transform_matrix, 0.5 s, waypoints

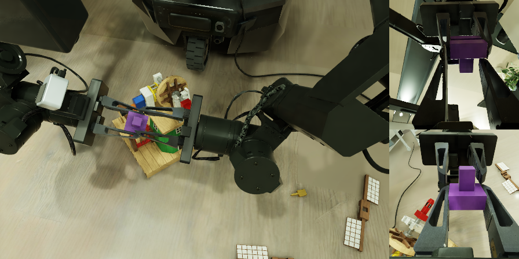R 278 1 273, -4 100 -9, 91 0 -41, 32. L 280 23 288, 8 -99 10, 90 3 -43, 31. Camera 516 163 642, -56 -14 -82, -25 97 0
right matrix: 0.406 0.913 -0.040 0.278 0.099 0.000 0.995 0.001 0.909 -0.408 -0.090 0.273; gripper: 0.032
left matrix: -0.424 0.902 0.084 0.280 -0.127 0.033 -0.991 0.023 -0.897 -0.431 0.100 0.288; gripper: 0.031

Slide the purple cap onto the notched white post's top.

right matrix: 0.404 0.914 -0.040 0.277 0.100 -0.001 0.995 0.000 0.909 -0.406 -0.091 0.273; gripper: 0.000
left matrix: -0.424 0.901 0.091 0.281 -0.130 0.039 -0.991 0.015 -0.896 -0.431 0.101 0.289; gripper: 0.000
